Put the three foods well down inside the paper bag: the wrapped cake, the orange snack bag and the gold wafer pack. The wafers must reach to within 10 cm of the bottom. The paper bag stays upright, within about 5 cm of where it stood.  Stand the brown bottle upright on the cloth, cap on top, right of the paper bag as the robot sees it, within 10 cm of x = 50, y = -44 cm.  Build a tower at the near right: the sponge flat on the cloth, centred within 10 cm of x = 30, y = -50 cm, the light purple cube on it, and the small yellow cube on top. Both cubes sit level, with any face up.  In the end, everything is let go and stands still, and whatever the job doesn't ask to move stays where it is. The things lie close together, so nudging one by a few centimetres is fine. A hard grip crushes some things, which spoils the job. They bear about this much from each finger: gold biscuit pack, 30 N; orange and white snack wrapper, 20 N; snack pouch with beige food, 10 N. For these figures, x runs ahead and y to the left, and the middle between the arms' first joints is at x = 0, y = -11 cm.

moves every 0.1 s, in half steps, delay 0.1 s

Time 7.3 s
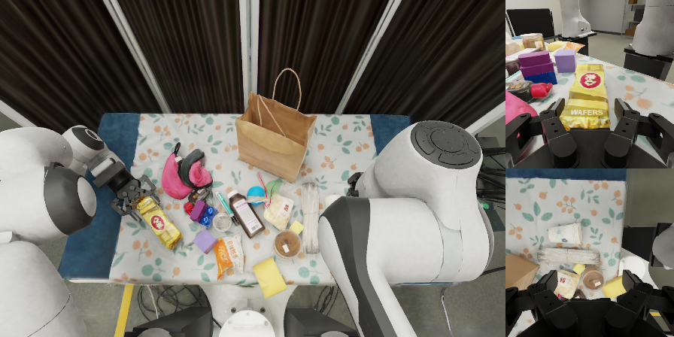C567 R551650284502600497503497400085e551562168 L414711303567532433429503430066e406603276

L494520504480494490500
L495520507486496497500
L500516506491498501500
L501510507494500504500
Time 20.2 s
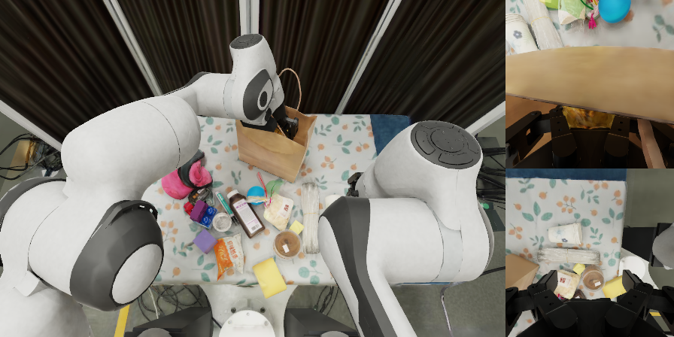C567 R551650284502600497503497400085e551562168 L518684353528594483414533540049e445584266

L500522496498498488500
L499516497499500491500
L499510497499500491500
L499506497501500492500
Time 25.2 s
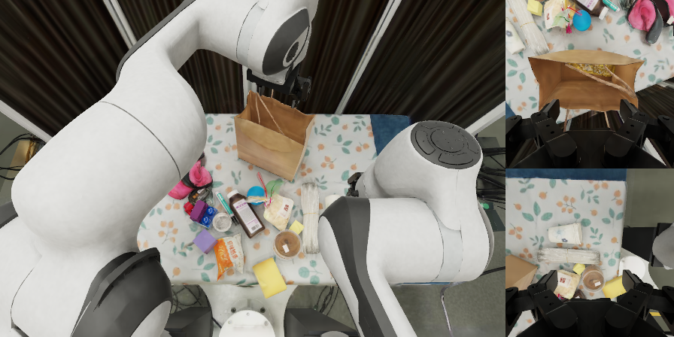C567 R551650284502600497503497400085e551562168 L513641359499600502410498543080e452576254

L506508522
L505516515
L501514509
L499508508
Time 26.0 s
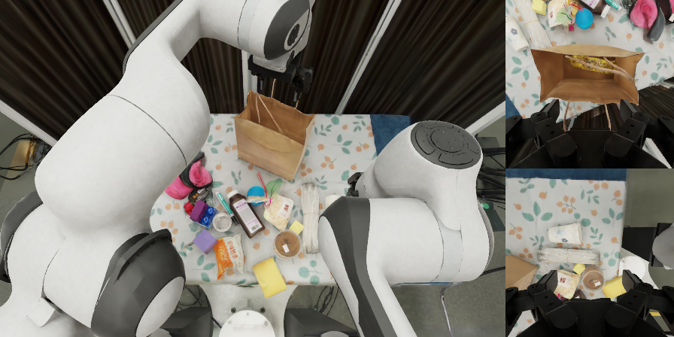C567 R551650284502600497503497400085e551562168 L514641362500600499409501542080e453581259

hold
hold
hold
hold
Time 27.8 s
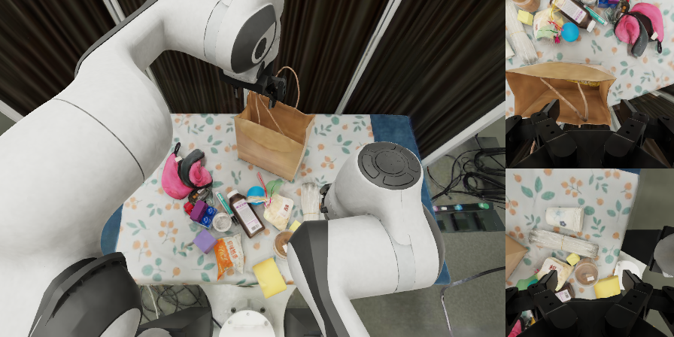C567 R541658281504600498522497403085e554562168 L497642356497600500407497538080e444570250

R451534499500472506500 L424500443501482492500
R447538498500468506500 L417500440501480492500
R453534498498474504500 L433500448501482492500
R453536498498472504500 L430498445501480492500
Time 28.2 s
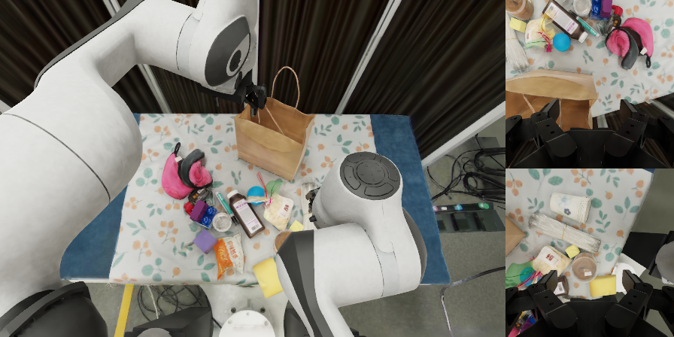C567 R535661280503600499536497407085e556561169 L485643351496600499405497532080e440564242

R451538499498470504500 L430498443501478492500
R446540499498466506500 L423500440502476490500
R453536498498474506500 L437500448504480491500
R453536498498474506500 L433500447504478491500
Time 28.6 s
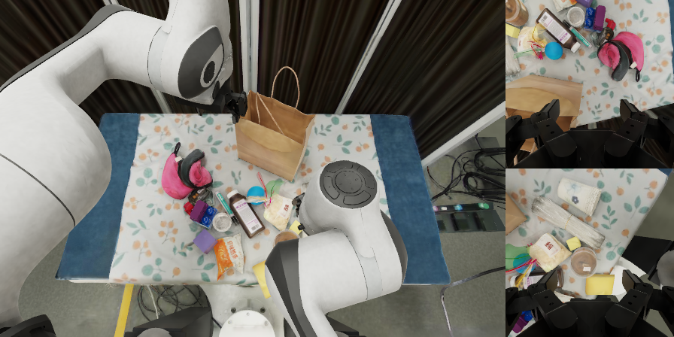C567 R530665279504600499549498413085e557560171 L474643345496600499403497526080e436560235

R451536497498470504500 L431498446504478491500
R448540496498466504500 L425500441504476491500
R454534496498474504500 L440498452504478491500
R452536495496474505500 L437498448504478491500
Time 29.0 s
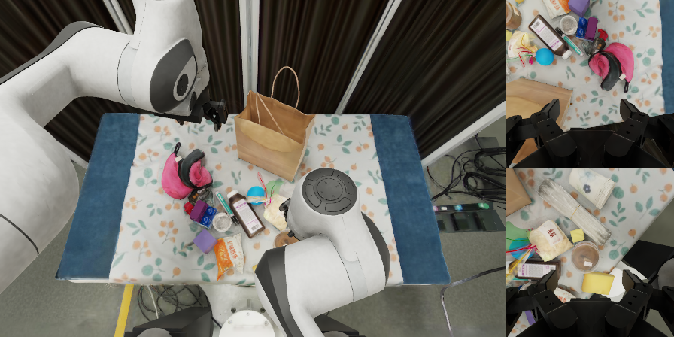C567 R525668278504600500562498421085e558559174 L463644340496600498402496519080e433557228

R450538497496472505500 L435498447504478491500
R446540495496468505500 L426500444504476491500
R454536496498474504500 L442500452504478491500
R452538495498472504500 L438500451506478492500
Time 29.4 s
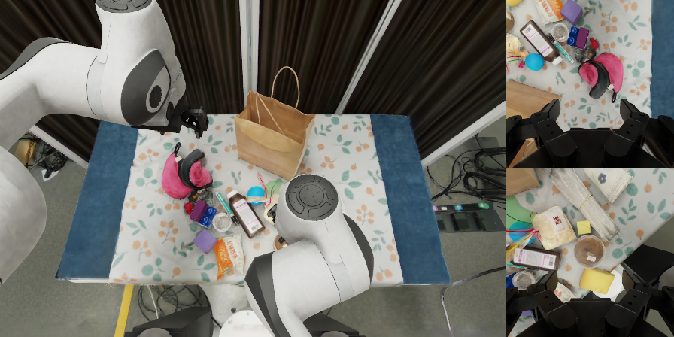C567 R520672277503600500572497431085e558558178 L452644335496600498401496512080e430556221

R452538495498470504500 L437498448506478492500
R448540494496466505500 L430500445506476492500
R455536494496474505500 L444498453506478492500
R453538494496474505500 L440498452506478492500
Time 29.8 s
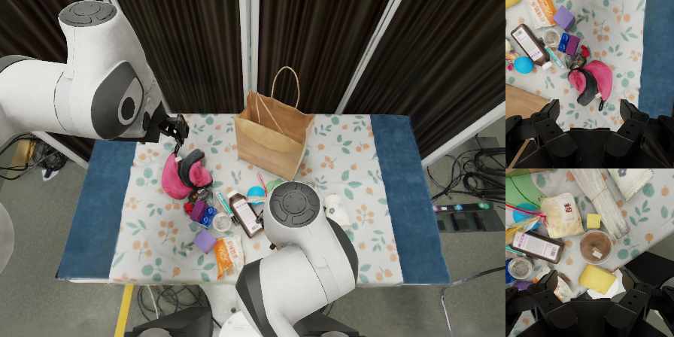C567 R514676277503600500582498443085e558557182 L441644329496600497400496504080e428554215

R450538495497472503500 L436500450506478492500
R446540495498468504500 L429500447508476492500
R452536495497474503500 L442500457508480492500
R452536495497474503500 L439500453508480492500
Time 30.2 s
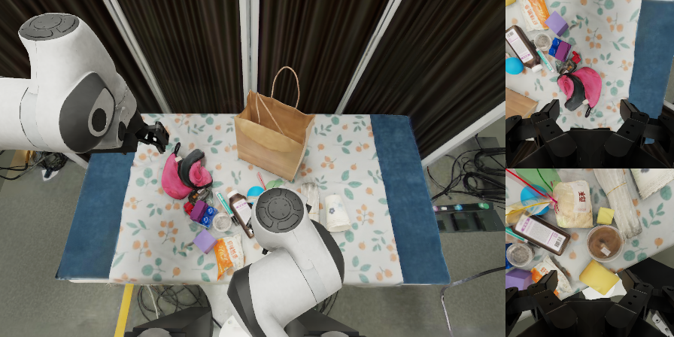C567 R509679276503600501589498455085e557556186 L431645324497600497400497496080e427554209

R452538495497470503500 L435500452507480494500
R446538495496468505500 L425500450507478494500
R453532498497474503500 L438500457506482496500
R451534497497474503500 L434500456508484497500
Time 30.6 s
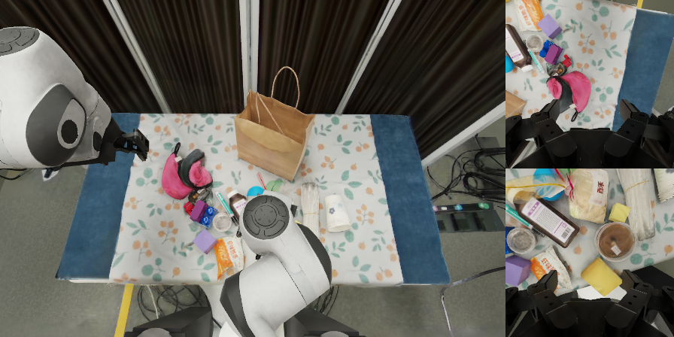C567 R504683274503600501595498469085e555555191 L421645318499600497401498487080e425554203

R446534499497472503500 L430500454507484499500
R442538500497468503500 L421500450507484499500
R450532501497474503500 L436500456507488499500
R448534500497472503500 L434500456507490499500
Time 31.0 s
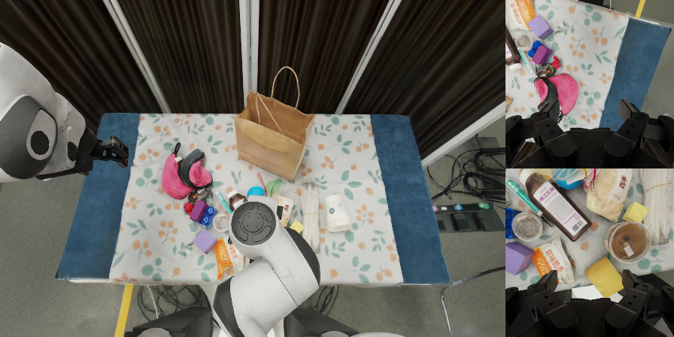C567 R499687273502600501598498482085e553554196 L410646313499600496402498479080e424554199

R448536500497470503500 L430500454507494499500
R444538499497468503500 L421500450507494499500
R451534499497474503500 L438500457507496499500
R440542499497466503500 L461500469508496497500
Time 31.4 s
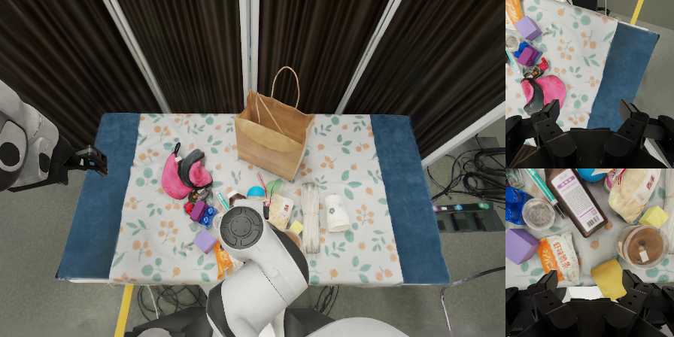C567 R494691272501600501600499497085e549554201 L399646308499600496403498476080e424554196

R432546498497460503500 L487498479507498499500
R440542499497466501500 L500498489507498499500
R440544499497476501500 L505498493507500499500
R444542501497482501500 L505498493507500499500
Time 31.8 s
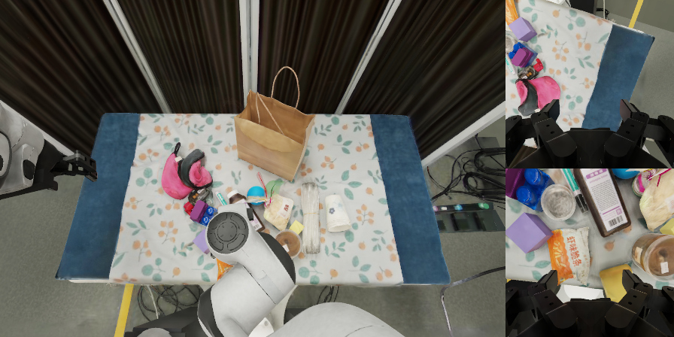C567 R487695271500600501599499514085e545554207 L395646305500600497403499475080e424555194

R447540502497484501500 L505498493507500499500
R454536503498486499500 L504498491507500499500
R459532505500488500500 L503498493
R465528507500490500500 L502498494
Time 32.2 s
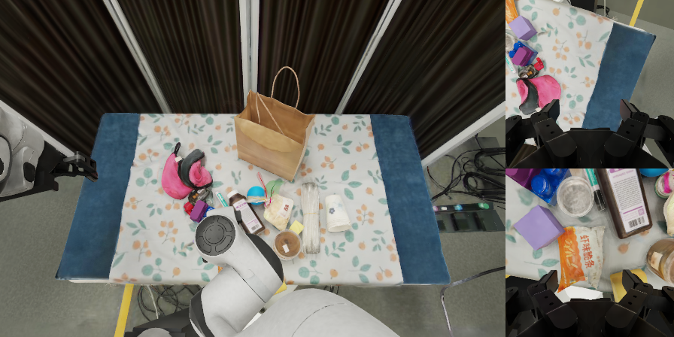C567 R482699270500600500598500520085e540555212 L395646305500600499403499475080e424555192

R467524506500492500500
R470524505500492500500
R470522505500492500500 L498502504
R470524505500492500500 L498502504
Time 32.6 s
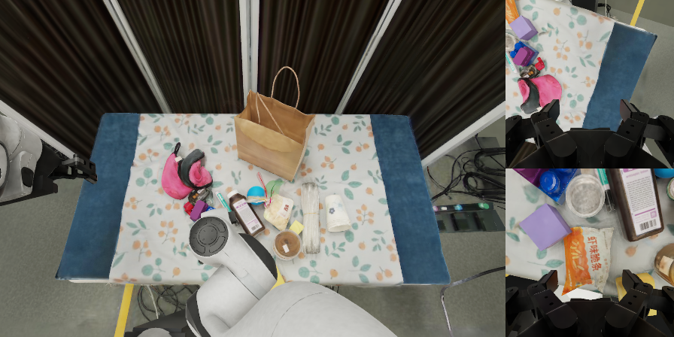C567 R479701270500600500597500523085e538556215 L396646304500600501403500475080e424555190

R474520505500494500500 L500502504
R478518506 L500502504
R482514506 L500502504
R484512507 L500502504
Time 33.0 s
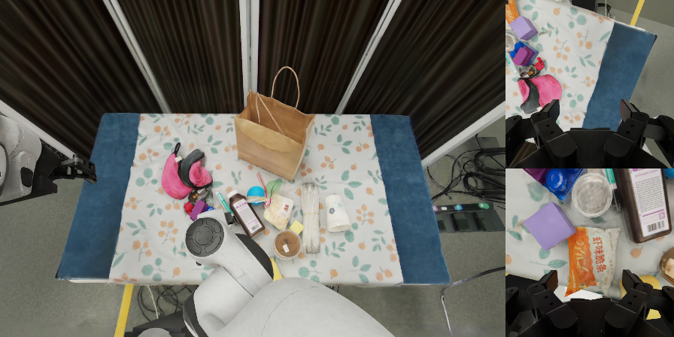C567 R477702269500600499597500525085e536556217 L395646304500600501403500475080e424555190

R486512507 L500502504
R486512507 L500502504
R487510505 L500502504
R490510503 L500502504
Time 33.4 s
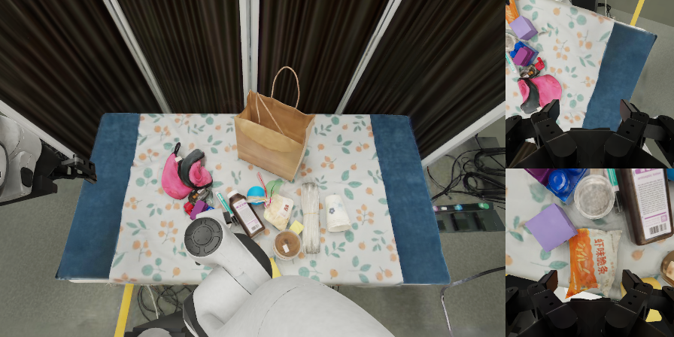C567 R476703270500600500596500526085e536557217 L396646304500600501403500475080e424555190

R495506502 L500502504
L500502504
L500502504
R502496501 L498500504
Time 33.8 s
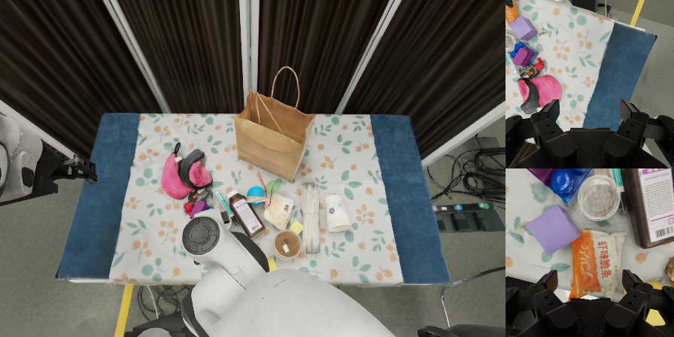C567 R475704270500600499596500527085e534557219 L396646304500600500403500475080e424555190

R503494499
R503494499 L499498502
R503496499 L501498503
R503496499
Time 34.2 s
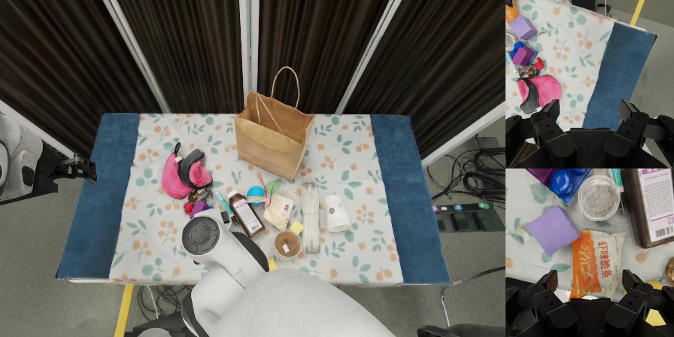C567 R475704270500600499596500526085e534557219 L395646304500600500403500475080e424555191

R503496499
R503496499
R503496499
R503506499
R503518499
R504528500
R505540498500498500500
R506550496
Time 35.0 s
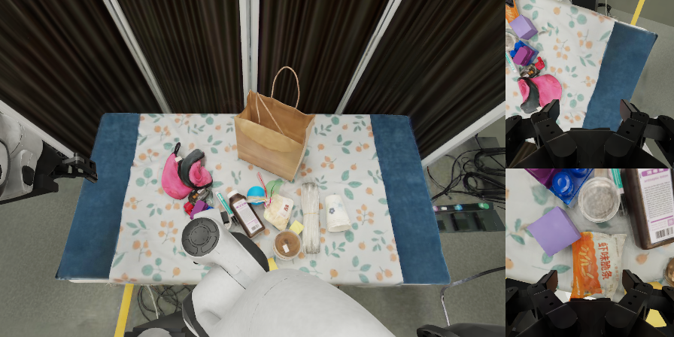C567 R475705270500600501596500527085e534558220 L396646305500600500403500475080e424555191

R505556498
R507556499
R506552500
R506546502
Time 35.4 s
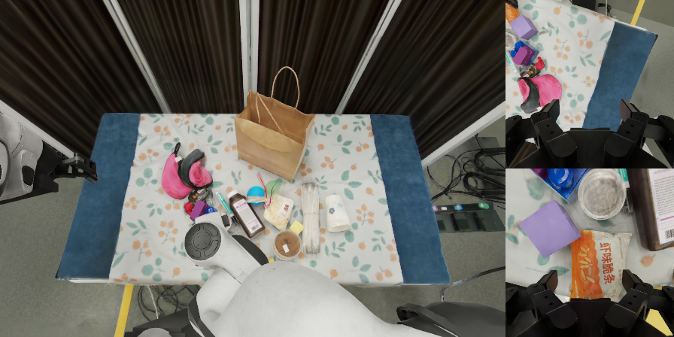C567 R475710270500600501596500528085e531559224 L396646305500600500403500475080e424555191

R505534504
R502530505498498499500
R500528504
R500530504
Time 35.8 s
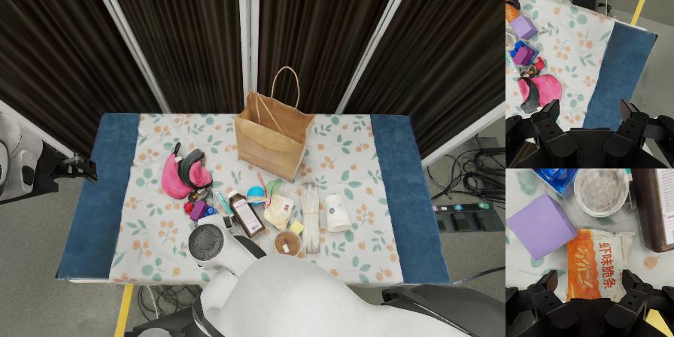C567 R476714269500600500596500528085e529561227 L396646305500600500403500475080e424555191

R500532504
R500530504
R500524506
R498520506
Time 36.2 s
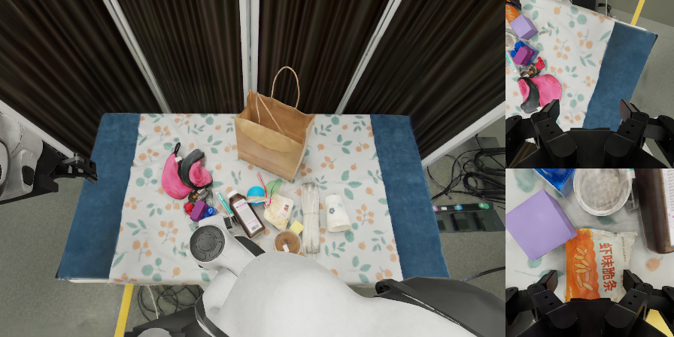C567 R476716269500600501596500529085e528561228 L396646305500600500403500475080e424555191

R497516507
R497516507
R497516507
R498514506
R498512504
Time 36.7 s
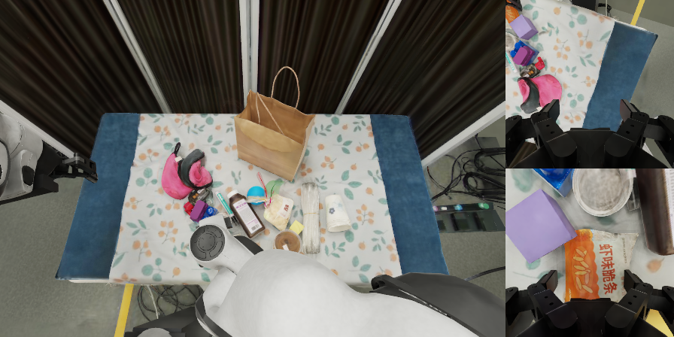C567 R476717270500600500596500528085e527562229 L396646304500600500403500475080e424555191

R498508504
hold
hold
R500496500
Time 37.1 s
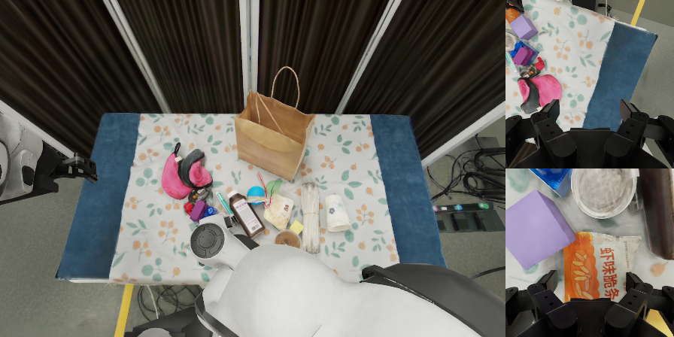C567 R475718270500600500596500528085e526563231 L396646304500600500403500475080e424555191

R501494498
R501494498
R503494499
R503494499
R503494499
R503494499
R503494499
R503494499502500501465
R503494499502500501465
R503496499502500501466
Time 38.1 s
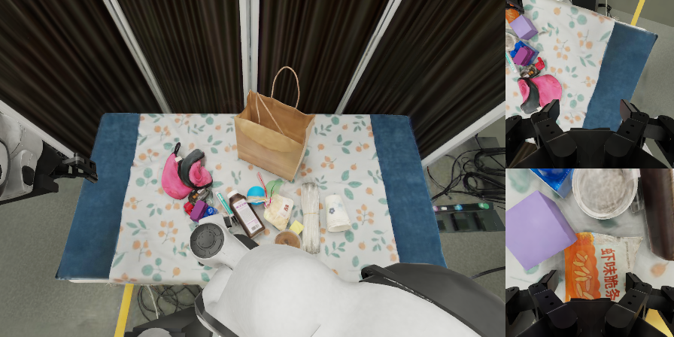C567 R475718270500600500596500528076e526563231 L396646304500600500403500475080e424555191

R503496497500500500481
R503496497
R505496498
R506498496
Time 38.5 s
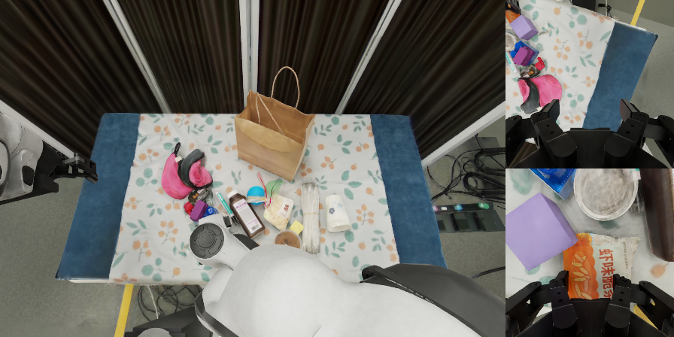C567 R475718271500600500596500529050e526563231 L396646304500600500403500475080e424555191

R504498495
R503498497
hold
hold
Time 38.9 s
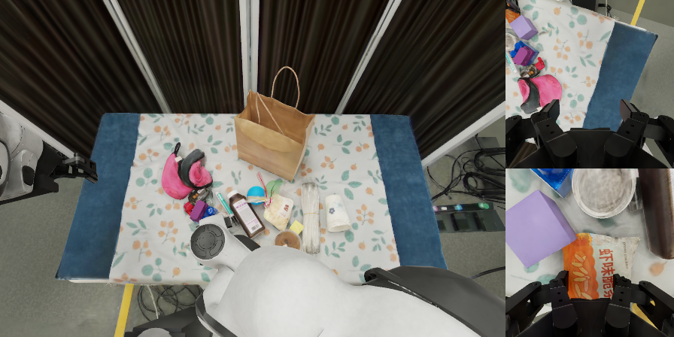C567 R476718270500600500596500529050e526563230 L396646304500600500403500475080e424555191

hold
R500454504
R500406511
R498362521499506502500
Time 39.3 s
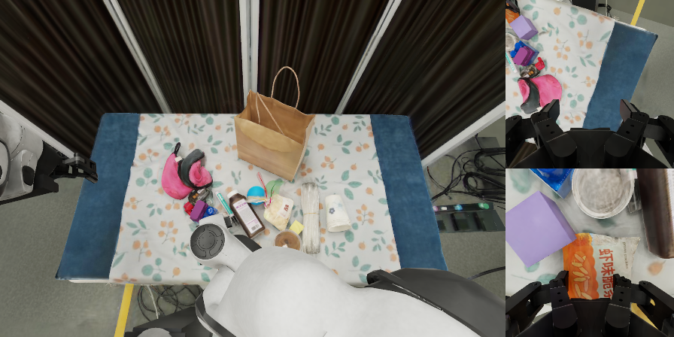C567 R476716270500600500596500528050e528562228 L396646304500600500403500475080e424555191

R498332532501510503500
R502328548502516505500
R507336561502522505500
R515358580500524506500
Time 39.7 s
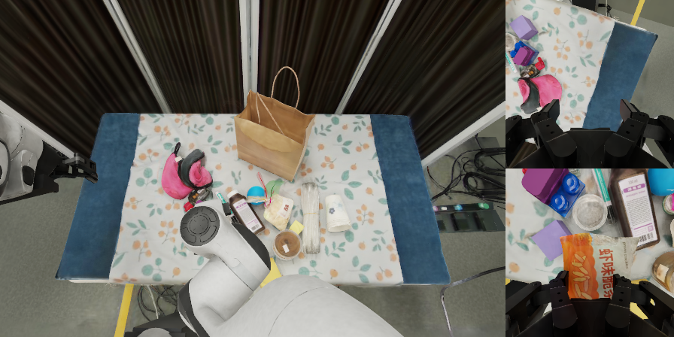C567 R476694275500600502598499521050e539556214 L396646304500600500403500475080e424555191

R520376595498526506500
R524394609495528507500
R526404616495528507500
R525408623494528508500
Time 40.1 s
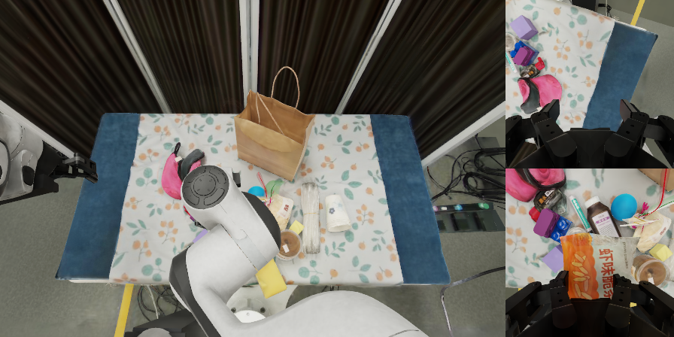C567 R481673289499600504600501508050e547554205 L396646304500600500403500475080e424555191

R525410623494528508500
R523410624494528508500
R521412628493528506500
R516434619493526506500
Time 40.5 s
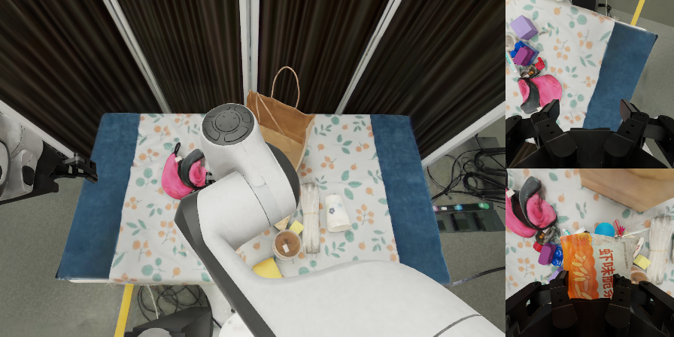C567 R489657306497600506600504494050e548554206 L396646304500600500403500475080e424555191

R512456613493524506500
R510476608491520505500
R502494585491514505500
R507502587491514505500
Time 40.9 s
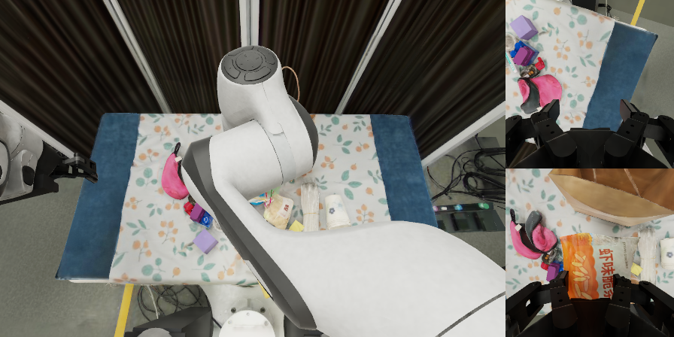C567 R494647319495600507598506482050e547554210 L396646304500600500403500475080e424555191

R512506591491516505500
R519504601493518506500
R514506588493514506500
R517514591493514506500
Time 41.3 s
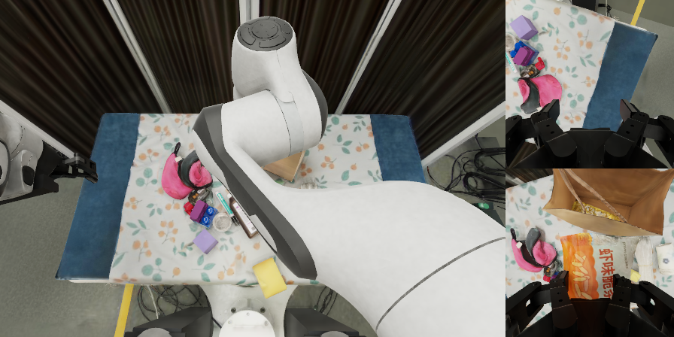C567 R499645330495600507597507475050e546555217 L396646304500600500403500475080e424555191

R518520592493514506500
R523524596493516506500
R519526586493514506500
R515526580493510506500
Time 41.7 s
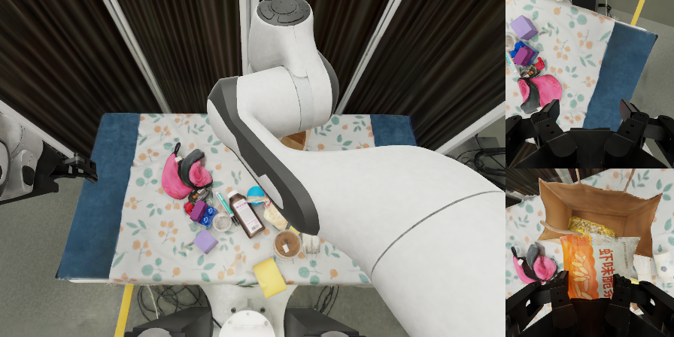C567 R505645340495600508595507468050e545557223 L396646304500600500403500475080e424555191

R509526573494506504500
R506524565494504504500
R504524560494502504500
R504522554494500504500
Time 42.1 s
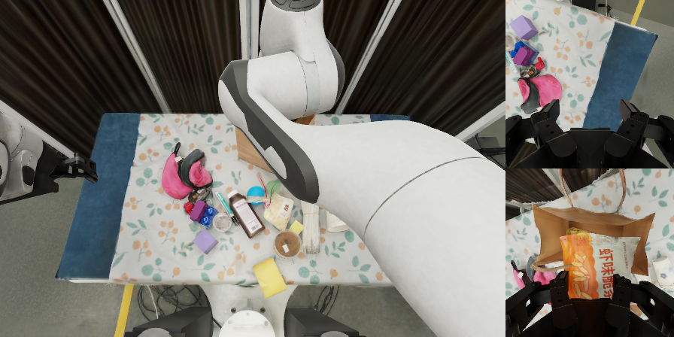C567 R509646347495600508593507464050e544559229 L396646304500600500403500475080e424555191

R502522548493500506500
R501522546493498506500
R500520543495498507500
R498520542496498505500
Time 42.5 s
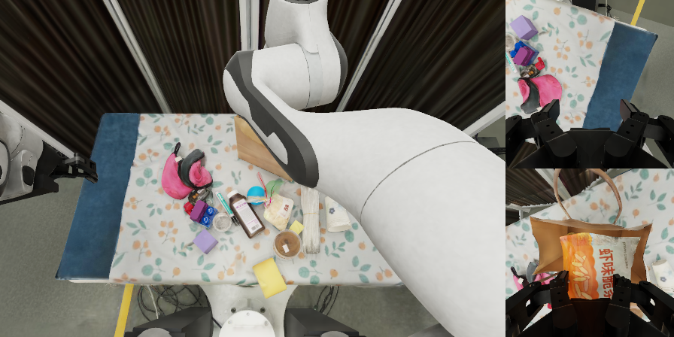C567 R511647351495600507592507462050e544560233 L396646304500600500403500475080e424555191

R498522540496498505500
R496522537496496505500
R493522532494496504500
R490520529494496504500
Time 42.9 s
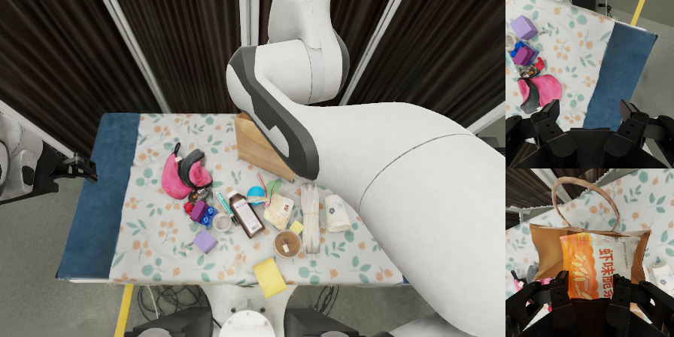C567 R512647353495600507592507462050e543561234 L396646304500600500403500475080e424555191

R489518526496496505500
R490518524496496505500
R490518524496496505500
R493518523496498505500
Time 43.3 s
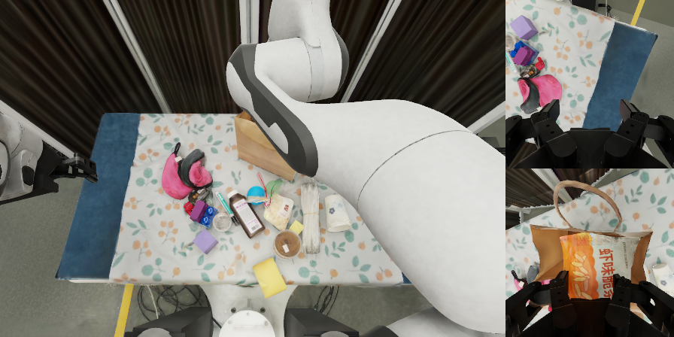C567 R512647354494600507592508462050e543561236 L396646304500600500403500475080e424555191

R494514519
R497508512
R498502504
R499496497
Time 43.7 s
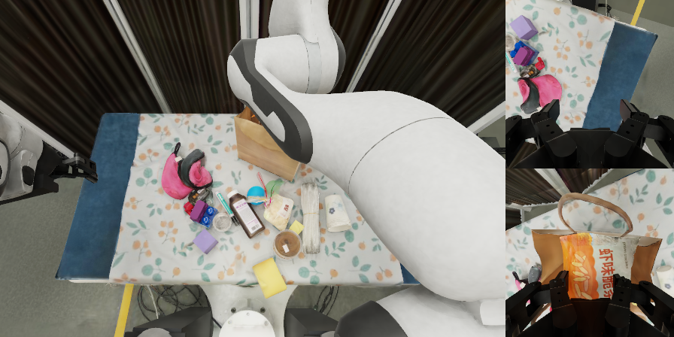C567 R511650357493600505592509463050e542563239 L396646304500600500403500475080e424555191

R500492494
R501494492
R501496492
R501496492
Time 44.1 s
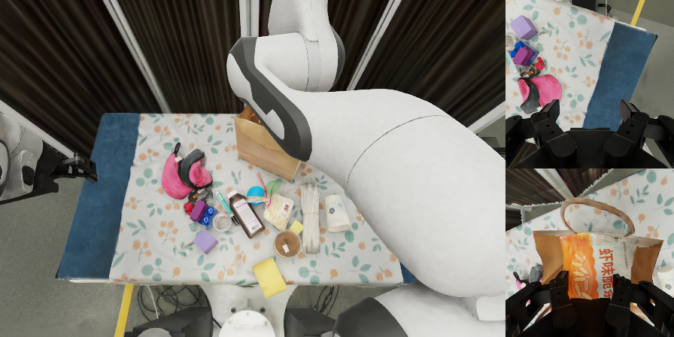C567 R511650358492600505592509463050e542563240 L396646304500600500403500475080e424555191

R501496492
R501496492
R501496492
R501498492
R501500492
R501502492
R500504494
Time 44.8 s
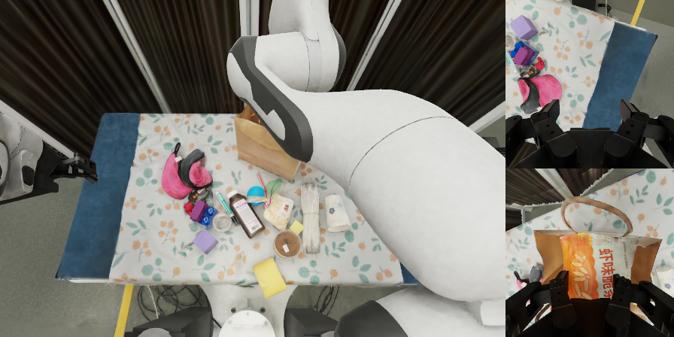C567 R511649357492600505592509463050e542563239 L396646304500600500403500475080e424555191

hold
hold
hold
R498500504
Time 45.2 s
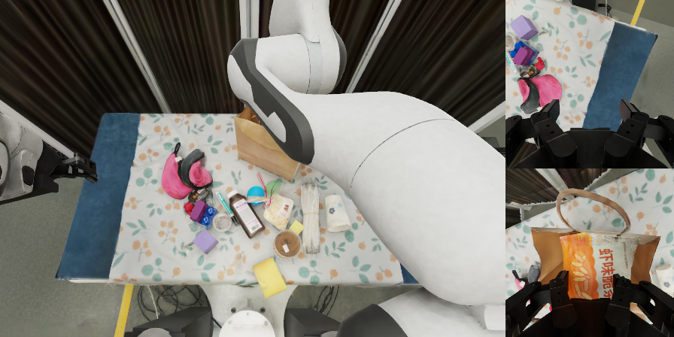C567 R511649356493600504592509463050e543563239 L396646304500600500403500475080e424555191

R498500506
R498500506
R498500504
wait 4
R496530500498498504500
R491560501498498506500
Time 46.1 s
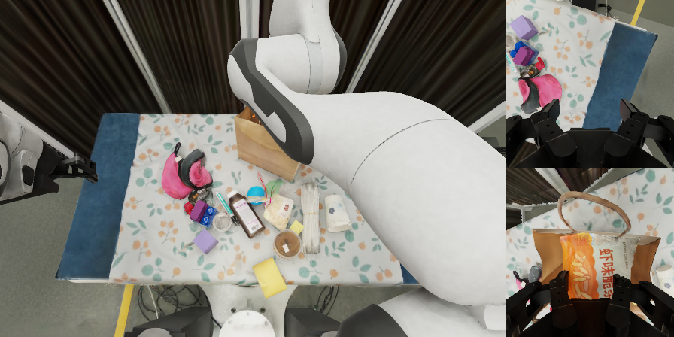C567 R511650356492600505592509463050e543563239 L396646304500600500403500475080e424555191

R493564501498498506500
R491580505497496507500
R489590511496496509500
R489578515497496507500
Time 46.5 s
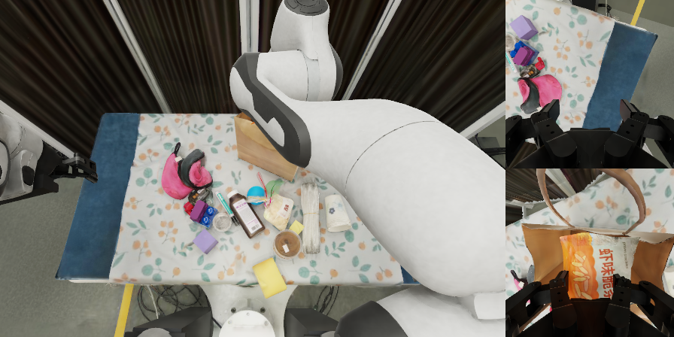C567 R510658355489599504592512463050e542563240 L396646304500600500403500475080e424555191

R491584518499496508500
R486590518498496510500
R487576516499496508500
R487580516499496508500
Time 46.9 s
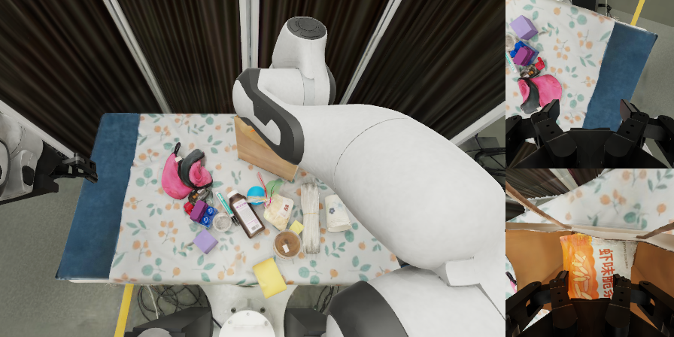C567 R508669356485599504592516464050e541565244 L396646304500600500403500475080e424555191

R486576518501496509500
R486572518501496509500
R489556515501496507500
R491548516500498506500
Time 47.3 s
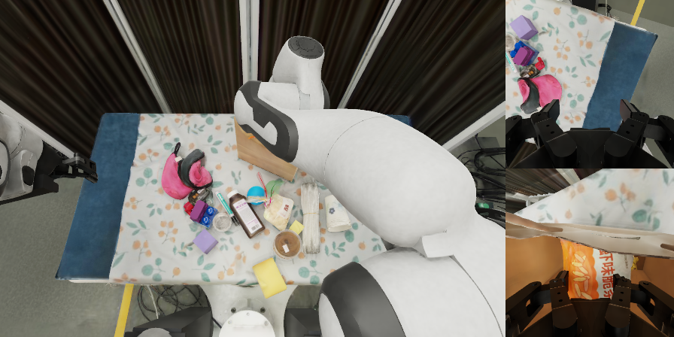C567 R507679356481598504592519465050e541568248 L396646304500600500403500475080e424555191

R489542515501498507500
R489540515502498505500
R490538513
R491536511500498504500
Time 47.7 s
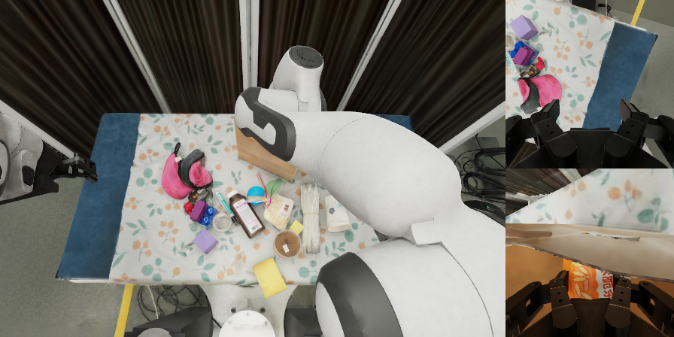C567 R506684357479598505591521465050e541570250 L396646304500600500403500475080e424555191

R491534511
R492532514
R494532515500498504500
R492530514
